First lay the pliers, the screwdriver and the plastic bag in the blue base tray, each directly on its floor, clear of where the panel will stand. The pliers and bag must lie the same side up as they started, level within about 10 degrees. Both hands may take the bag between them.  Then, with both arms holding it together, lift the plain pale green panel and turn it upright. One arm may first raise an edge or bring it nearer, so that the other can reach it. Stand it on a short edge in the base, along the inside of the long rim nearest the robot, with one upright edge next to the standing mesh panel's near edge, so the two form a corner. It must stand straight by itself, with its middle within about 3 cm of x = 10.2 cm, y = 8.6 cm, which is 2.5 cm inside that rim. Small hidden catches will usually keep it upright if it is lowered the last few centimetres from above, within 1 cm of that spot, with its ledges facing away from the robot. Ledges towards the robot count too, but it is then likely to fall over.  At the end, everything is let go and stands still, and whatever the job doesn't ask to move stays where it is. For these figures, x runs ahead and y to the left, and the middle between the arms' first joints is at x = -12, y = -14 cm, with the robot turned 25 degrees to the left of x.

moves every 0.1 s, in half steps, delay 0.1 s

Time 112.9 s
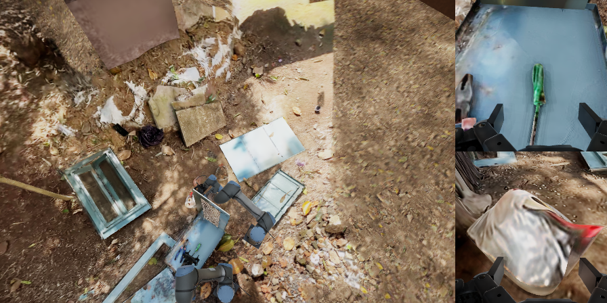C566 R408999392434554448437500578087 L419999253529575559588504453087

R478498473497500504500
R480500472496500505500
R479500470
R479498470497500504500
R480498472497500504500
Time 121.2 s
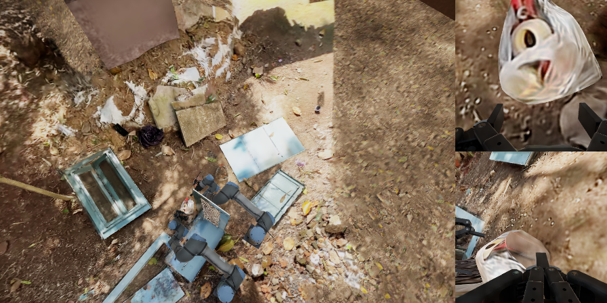C566 R398999395430553452507572569000 L381999346514588545596500471087

R497518495470526478500 L502528504492500502500
R497524490470526478500 L503530505492500502500
R497530486468526479500 L504530507492500502500
R498534483472522481500 L505528509492500502500
R498530483476520486500 L505524509494500501500
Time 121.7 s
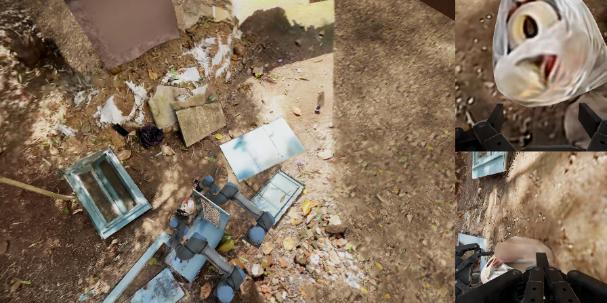C566 R397999393429553453532583546000 L382999347512591540596500471087

R498528483482516487500 L504522507494500501500
R499520489488510491500 L503514505
R500518491489508492500 L504512503
R501516493490508494500 L502510504498500501500
R499514489493506495500 L504508507
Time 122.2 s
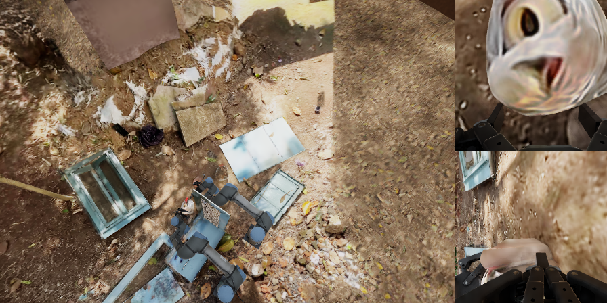C566 R396999390429553454543585530000 L382999348512592536596499471087

R500510487 L505502513
R499506485 L507500512
R498502488 L505502513
R495500491 L505502509
R497500495 L504500507
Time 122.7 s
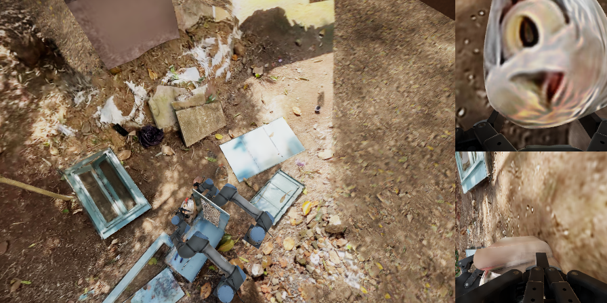C566 R396999387429553454545585529000 L383999351511593536596500471087

R497500495 L505500504
R497500495 L504500507
R497500495 L503500505
L503498505
R499496498 L504496503
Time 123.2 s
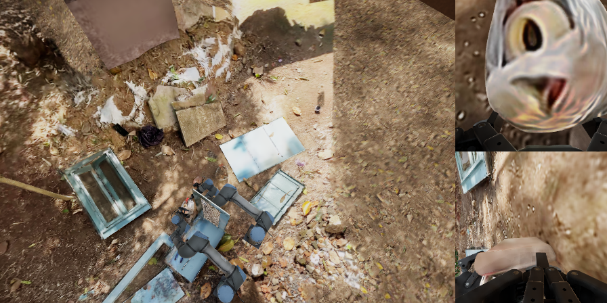C566 R395999387429553454545585529000 L383999351511593536596500471087

R499494498 L504492503
R499488498 L504486503
R499484498 L502480504
R499476498 L502472504
R499472498 L502468504
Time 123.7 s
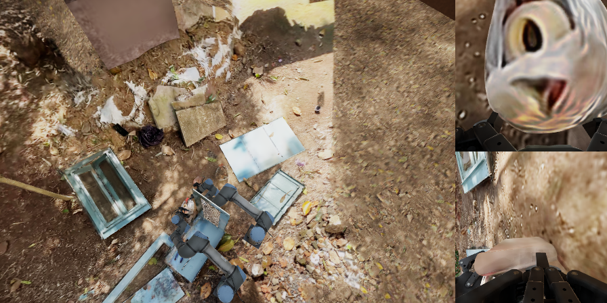C566 R395999387429553454545584529000 L383999351511593536596500471087

R499480498 L502476504
R497490499 L502486504
L502494504
L502494504
L502494504
L502494504
L502494504
L502496504
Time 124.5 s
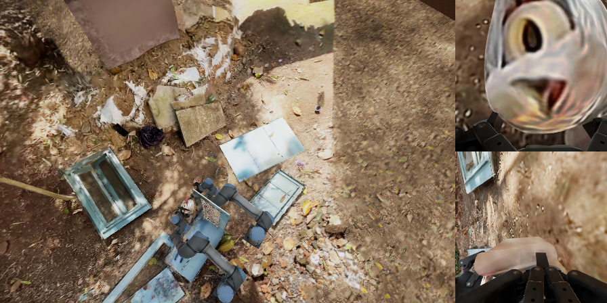C566 R395999387429553454545585529000 L383999351511593536596500471087

L502496504
L502496504
L502496504
L502496504
L502496504
R497490495497498504500 L505486497500494500500
R493480490495498507500 L509478491502488499500
R493476490495496507500 L510476490502488499500
R494478489495496507500 L510476490503488501500
R495480487496496505500 L509474488503486501500
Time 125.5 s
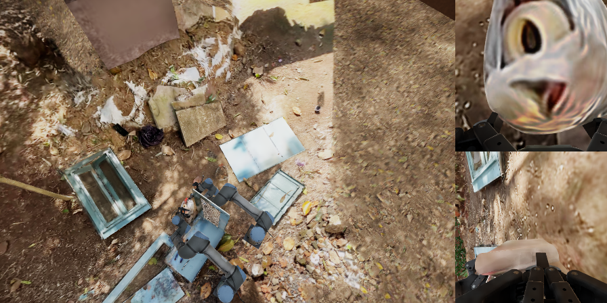C566 R394999385428550452542587528000 L384999349509593537597499477087

R493478488497498506500 L508474489503488501500
R493480488496496505500 L508476489502488499500
R494476485495496507500 L508474486502488499500
R494480485494496506500 L508476486502488499500
R494478485495496507500 L507476487503488501500
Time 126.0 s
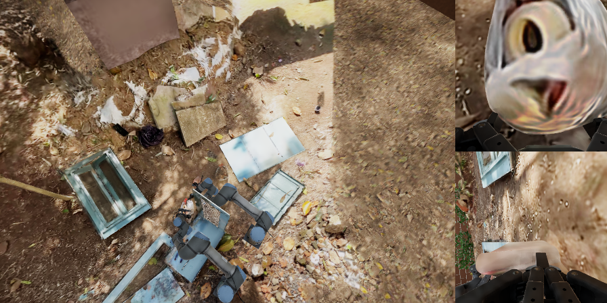C566 R393999382427544448536590525000 L387999346506592539599499488087

R494478485497496506500 L508476485503488501500
R496480484497496506500 L508478486503488501500
R496482484496496505500 L508478485503488501500
R495480482494496506500 L508478485503488501500
R493480483496496505500 L508476485500490500500
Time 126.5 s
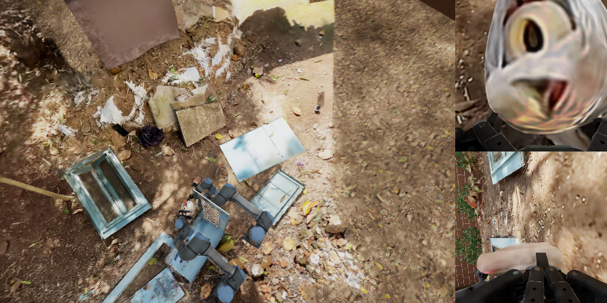C566 R392999379427539444532592523000 L389999342501591540600500497087

R493480483497496506500 L508478485500490500500
R494480481496496505500 L508478482502488499500
R495482482496496505500 L508480485503490501500
R494484481497496504500 L505478484503490501500
R494482481497496506500 L505478484501490502500
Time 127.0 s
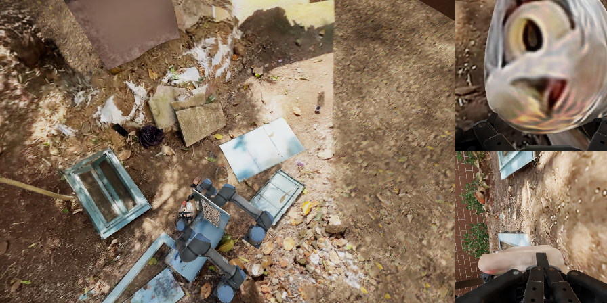C566 R390999376427535441528594522000 L390999338499591541600500504087

R494482481496496505500 L507480483503492501500
R496482480496496505500 L505482484503492501500
R496488475496496502500 L506480481502492499500
R495486478 L504480482500492500500
R495484478497496504500 L504480482501492502500
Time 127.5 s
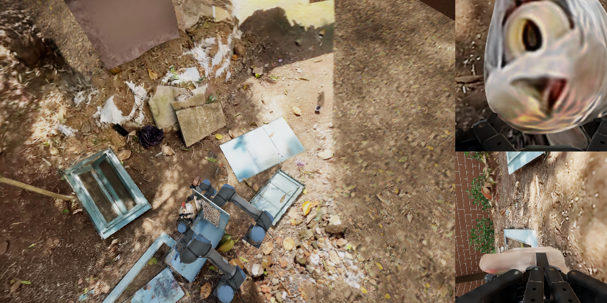C566 R389999371428531438524595520000 L392999334496591541599499511087

R497482477496496505500 L506482481503492501500
R497484477496496505500 L507484483503492501500
R498486476496496505500 L506484481502492499500
R502488474497496504500 L507482480503492501500
R503490476497496504500 L507482480503492501500
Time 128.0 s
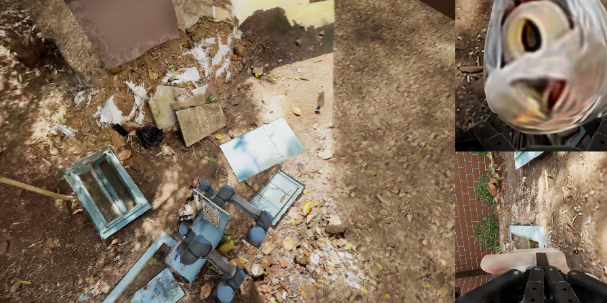C566 R388999367428527436520596519000 L393999330493591542599500517087

R505492477496496502500 L507484480501492502500
R505486477497496504500 L509486479501492502500
R506490478496496502500 L509488479500492500500
R510490481496496502500 L512488480503492501500
R512490480496496502500 L514488479503492501500
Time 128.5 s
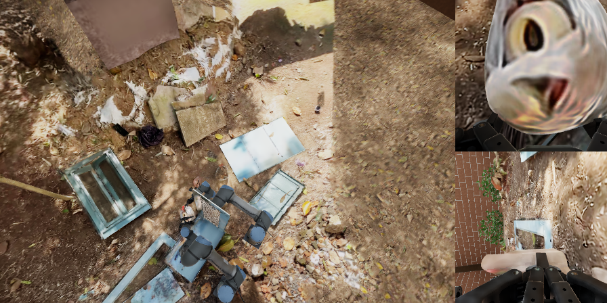C566 R389999361430524433518597517000 L396999325490590542597500523087

R513490482 L513490482503492501500
R513490482499496503500 L513490482503492501500
R515490481497496504500 L517490482503490501500
R513492482497496504500 L518490483501492502500
R513492482498496501500 L517492486500492500500
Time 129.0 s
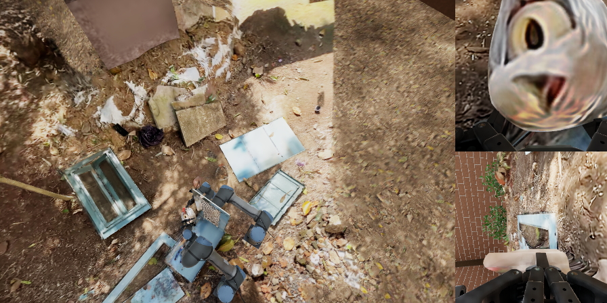C566 R391999357431522431515598516000 L400999321487589543596500529087

R516496480498496501500 L519492485501494502500
R515494481 L519492485503494501500
R513494482498498501500 L519492485503494501500
R516498480498496501500 L522494486503494501500
R515496481 L520494487
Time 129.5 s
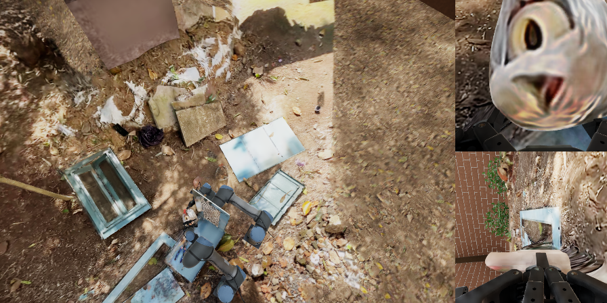C566 R394999353433521429514598515000 L404999317485589543594500534087

R515496481 L520494487
R514498479498498501500 L521494484503498501500
R515498481 L520496487
R517500482 L520498487
R522502481 L522500486
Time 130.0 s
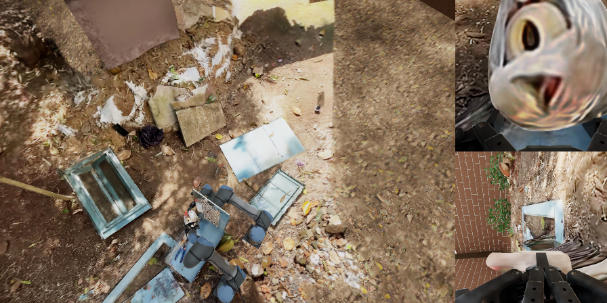C566 R398999349434519427513598514000 L409999313484588544593500536087

R520500482498498501500 L521498484
R519500485 L518498488
R519500485 L518500488503500501500
R524504485 L520502487
R513502491 L514502492
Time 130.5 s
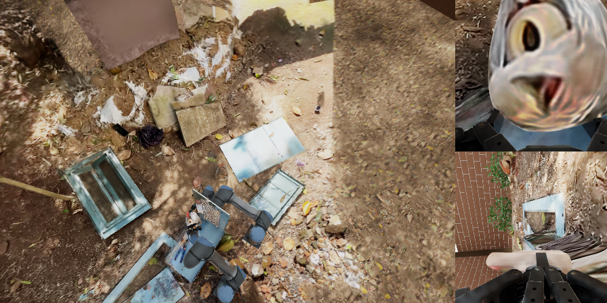C566 R402999345435518427513598513000 L413999310483588544593500536087

R513502491 L512504493503500501500
R513502491499498503500 L512504493
R517502489 L516506491
R516502491 L511504492
R514506492 L511504494
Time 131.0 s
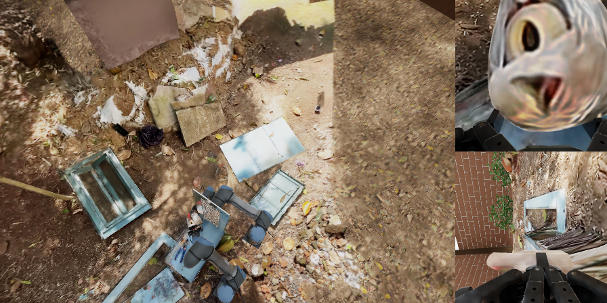C566 R405999343435517426511598513000 L417999308483587546593500536087

R511506494 L507506496503500501500
R507506496 L505508497
R507510496 L505512497505500502500
R509512495 L505510497
R509512495 L505510497
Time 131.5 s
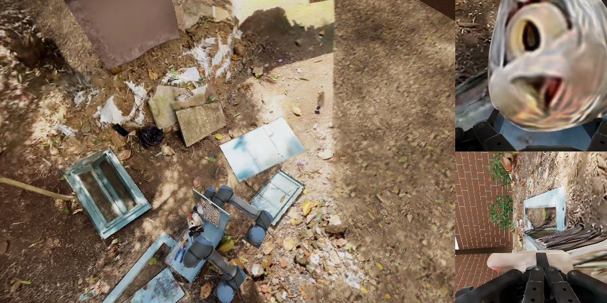C566 R406999342435517426511598513000 L418999308482586547594500535087

R507510496 L504508498503500501500
R507510496 L504508498
R507508496 L504506498
R505508497 L504504498
R505508497 L502504499
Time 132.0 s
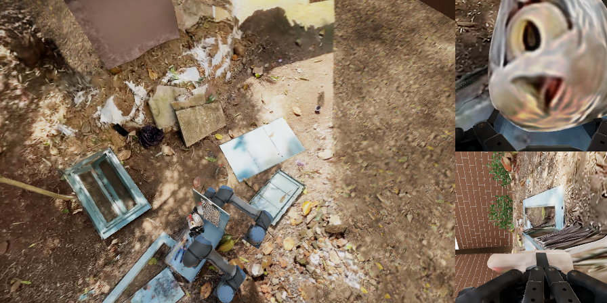C566 R407999342435517426511598513000 L418999307482585549594500535087

R504508498 L502506499
R504508498 L502506499503500501500
R504510498 L501506502
R504510498 L501506502
R504510498 L502506499
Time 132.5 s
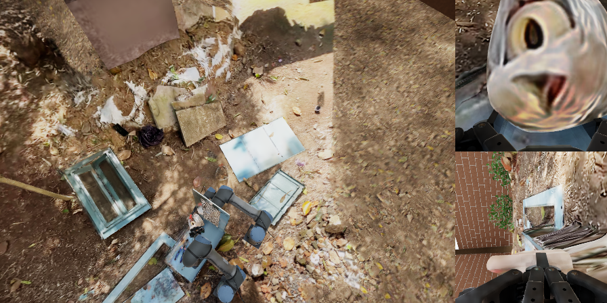C566 R408999341435517426511598513000 L419999307481585550594500535087

R504508498 L500506500
R504508498 L500506500503500501500
R504508498 L500506500
R504508498 L500504500
R504506498
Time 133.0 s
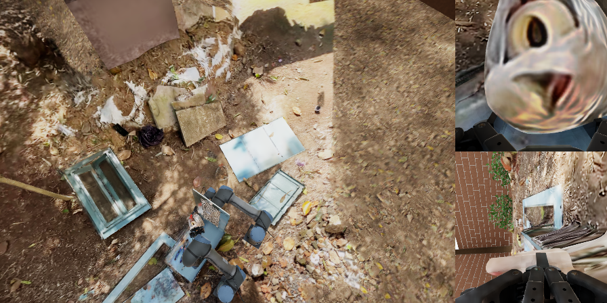C566 R408999341435517426511598513000 L419999307481584551594500535087

R504506500
R504506500
R504506500
R504506498
R504506498
R502504499
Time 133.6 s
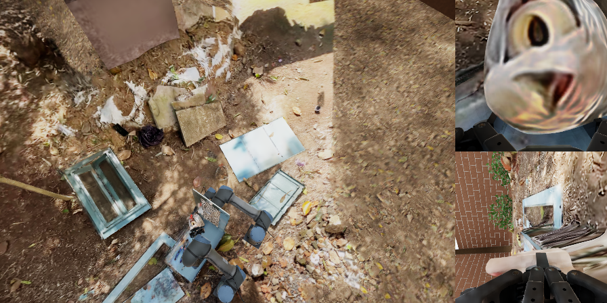C566 R408999341435517426511598513000 L419999307481584551594500535087

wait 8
L502500495
L501500490
L506498481
L508498477
R501498511 L509490475
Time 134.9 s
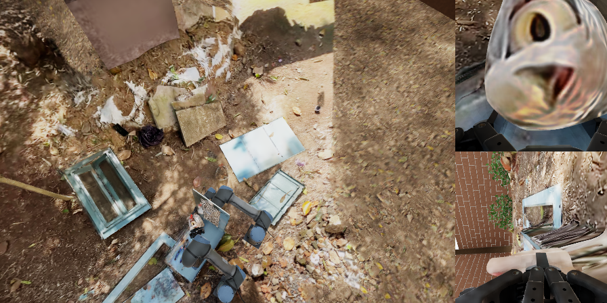C566 R408999341435517426511598513000 L419999305481584551593500535087

R502498520 L506480478
R499494528 L506472478
R498490526 L507474480
R499490528 L504474491
R504490528 L503472501
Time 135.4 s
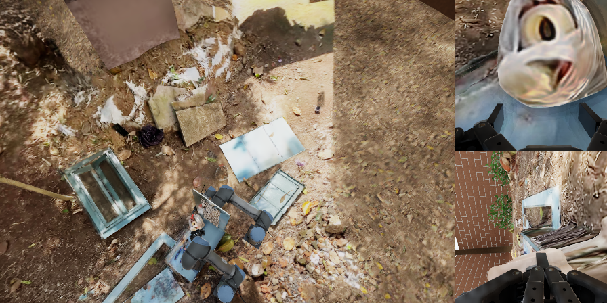C566 R408999345435517426512598513000 L420999301481584551593500536087

R506490528 L499468507
R508488527 L501468506
R509490529 L499468507
R508490527 L502470508
R508490527 L501470506
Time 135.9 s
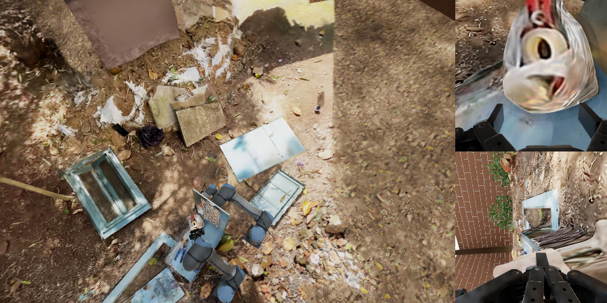C566 R411999351435517426512598513000 L420999303481584551594500535087

R505490522 L503476505
R506490519 L502480504
R508492519 L502482504
R511490519 L502480504
R510490518 L502480504
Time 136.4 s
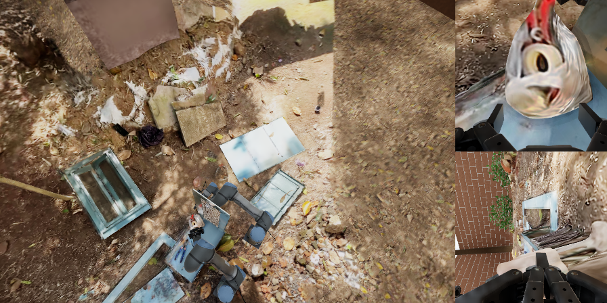C566 R412999355435517426512598513000 L419999304481584551594500535087

R508490514 L504484503
R506492515 L503486501
R505492513 L503488501
R505492513 L501488502
R506492511 L503490501
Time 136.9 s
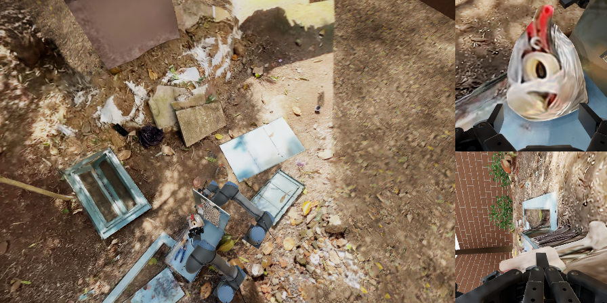C566 R414999358435517426512598513000 L419999305481584551594500535087

R504494511 L503490501
R503494510 L503490501
R503494510 L503492501
R503492510 L503494501
R502492508 L503494501
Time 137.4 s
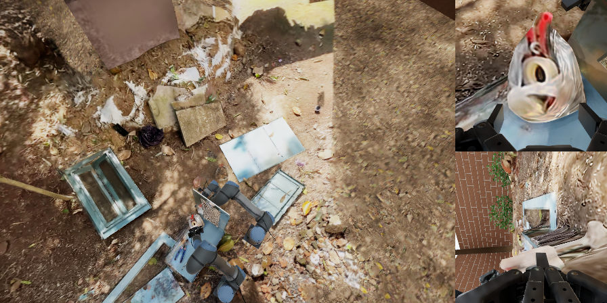C566 R415999359435517426512598513000 L419999305481584551594500535087

R501492506 L503494501
R501492506 L502494499
R502494508 L502496499
R502494508 L502496499
R502494508 L502496499
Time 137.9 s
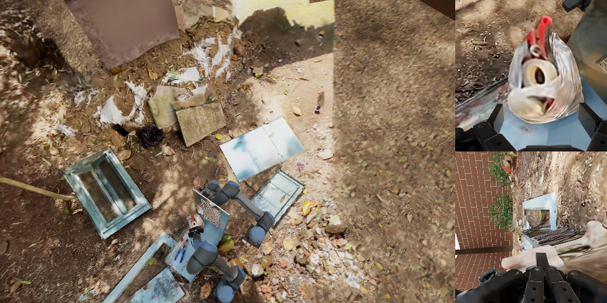C566 R416999360435517426512598513000 L419999306481584551594500535087

R501492506 L503494501
R501494506 L503494501
R503494505 L503496501
R504494507 L500496500
R502492508 L500496500
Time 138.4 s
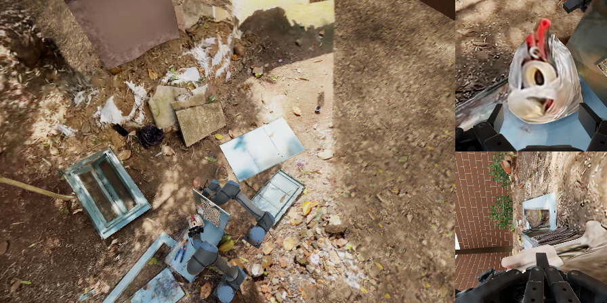C566 R416999361435517426512598513000 L419999306481584551594500535087

R501494506 L500496500
R500494504
R499494503
R499494503
R499494503
R499494503
R499494503
R499494503
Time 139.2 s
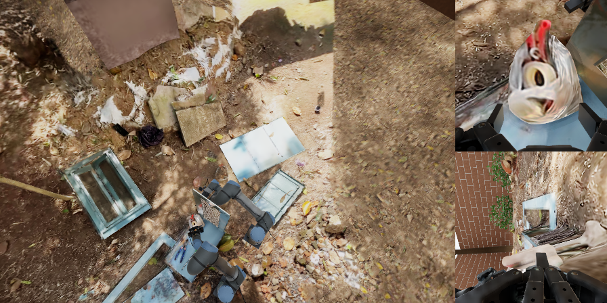C566 R417999362435517426512598513000 L419999306481584551594500535087

R499496503
hold
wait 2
L495500507499498498500
L481504524498492492500
L460504547499486485500
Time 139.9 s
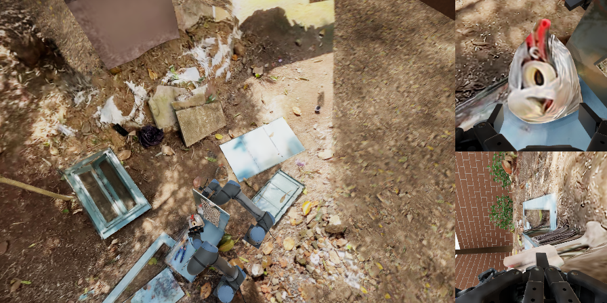C566 R417999362435517426511598513000 L418999307482585550593499537087

L441502567497480477500
L435498577495476473500
L436490578492474473500
L444484569491476475500
L455480556493480479500
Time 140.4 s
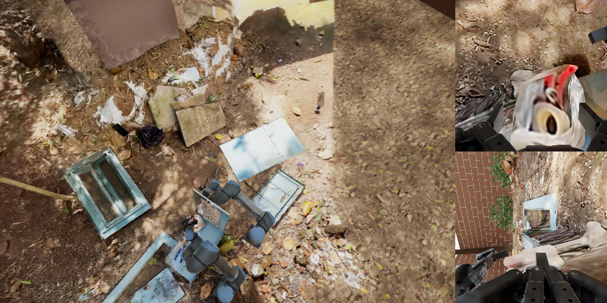C566 R417999362435517426511598513000 L405999323490590543583484553087

L473486538495488487500
L487494518499494494500
L497500506
hold
hold
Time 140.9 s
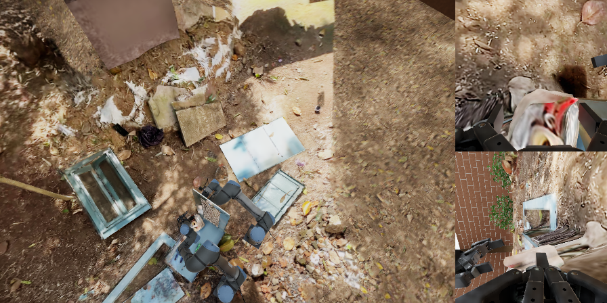C566 R417999362435517426511598513000 L402999328493591541579480558087

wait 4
L498502501499498498500
L491508509494494494500
L484514518489488488500
L479518528482484483500
L477518533478480480500
L477514537474476478500
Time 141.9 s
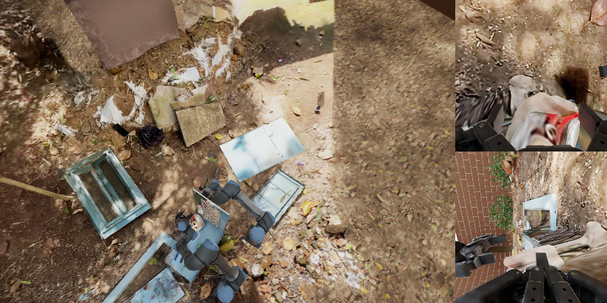C566 R417999362435517426511598513000 L398999331498594534573478565087

L481510536471474477500
L485502531470472478500
L489496526471474480500
L495492521473476483500
L499490514474480487500
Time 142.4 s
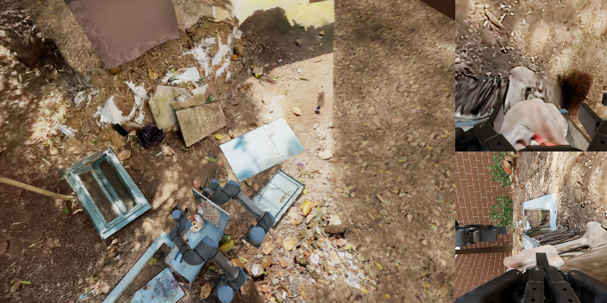C566 R417999362435517426511598513000 L394999339510599513554484583087

L501490511479486491500
L501492506488492495500
L502498504495496498500
hold
hold
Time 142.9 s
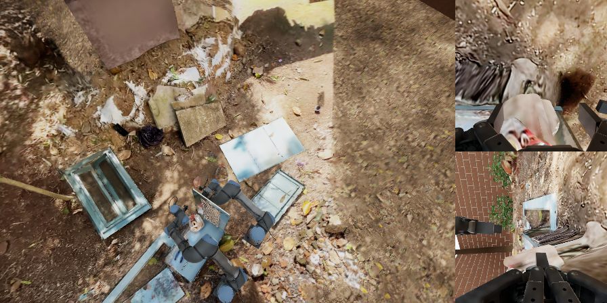C566 R417999362435517426511598513000 L394999341514599503545491589087

hold
hold
L505510502500502500460
L512520505500500500460
L514528508500500500460
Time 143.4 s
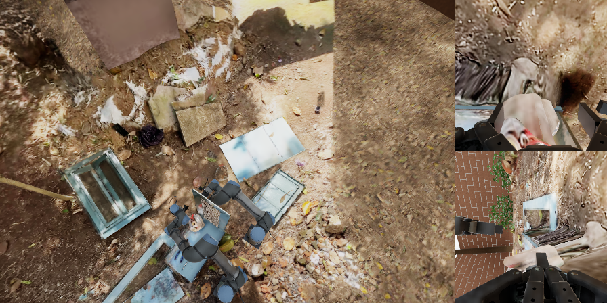C566 R417999362435517426511598513000 L395999341514599502546491588071

L515532506500500500460
L513532507500500500460
L513530507500500500460
L514532504499500498468
L509530504500500500483
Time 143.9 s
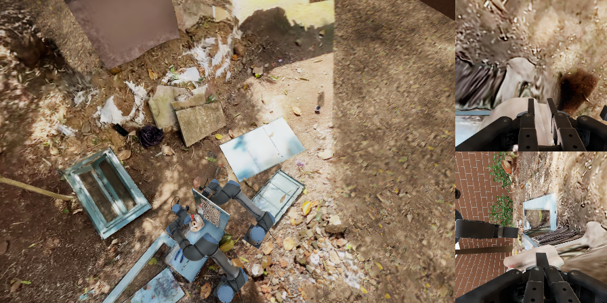C566 R417999362435517426511598513000 L397999342514599502545492589011

L509530504502500499494
L509530500
L511532492
L509530488
L511526483
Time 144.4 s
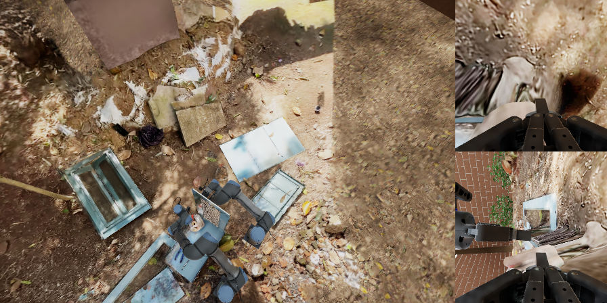C566 R417999362435517426511598513000 L399999342515599503545491589000

L514524479
L514520476
L515510478
L516502475
L518500474
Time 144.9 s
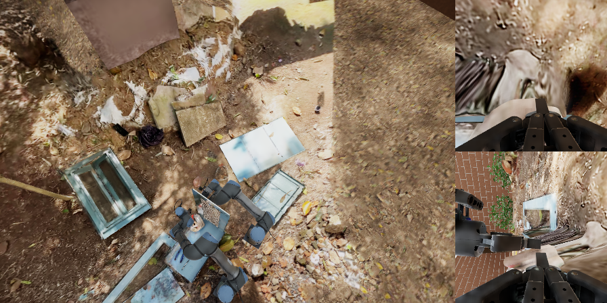C566 R417999362435517426511598513000 L403999337515599503545491589000

L518498474
L518498474
L518498474
L518498474
L518498474
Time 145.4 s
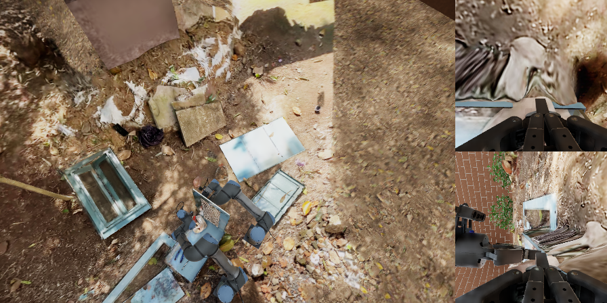C566 R417999362435517426511598513000 L407999332515599503545491589000

L518498474
L518498474
L520498473
L519496476
L507486492
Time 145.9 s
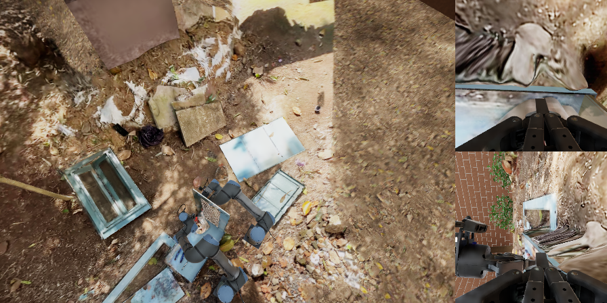C566 R417999362435517426511598513000 L412999326515599503545491589000

L497476506
L488470516
L488468516
L490472515
L494470510
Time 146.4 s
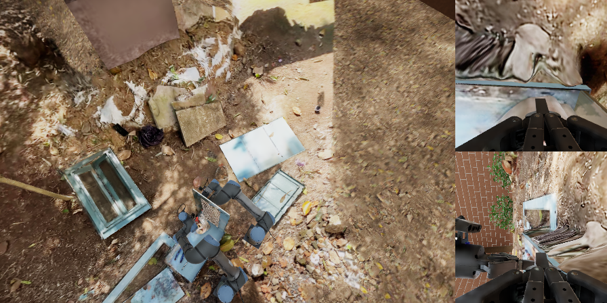C566 R417999362435517426511598513000 L411999327515599502545491589000

L498466508
L498462505
L498462505
L498464505
L498462505
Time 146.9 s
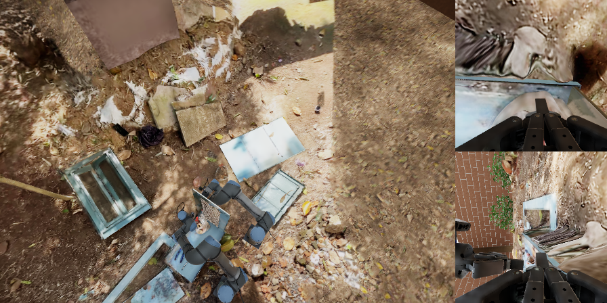C566 R417999362435517426511598513000 L410999328515599502545491589000

L500464504
L500466504
L500470504
L500472504
L499474503
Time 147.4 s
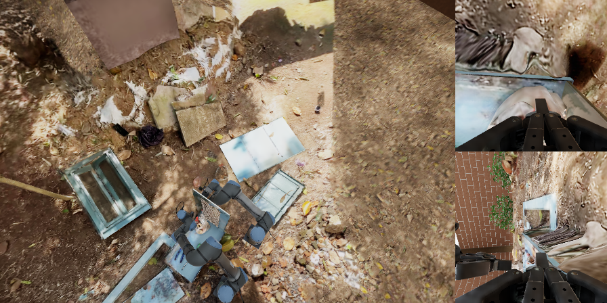C566 R417999362435517426511598513000 L411999329515599502545491589000

L501476502
L499482503
L499486503
R500500500500500500540 L501486502500500500540
R500500500500500500540 L501484502500500500540
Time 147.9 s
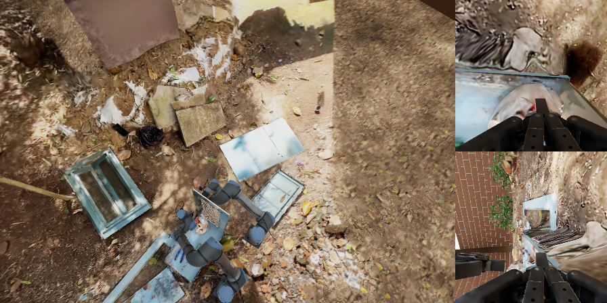C566 R417999362435517426511598513000 L411999329515599502545491589001

R500500500500500500540 L501482502501500502540
R500500500500500500540 L499484503501500502540
R500500500500500500540 L500486500501500502540
R500500500500500500540 L500488500500500500540
R500500500500500500535 L498486501500500500539
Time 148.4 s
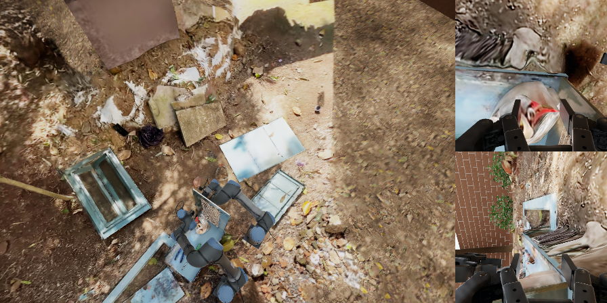C566 R417999362435517426511598513058 L411999329514599503546491589054

R500500500500500500523 L500488500500500500527
R500500500500500500510 L499488503500500500515
L500490500
L500492500
L500490500
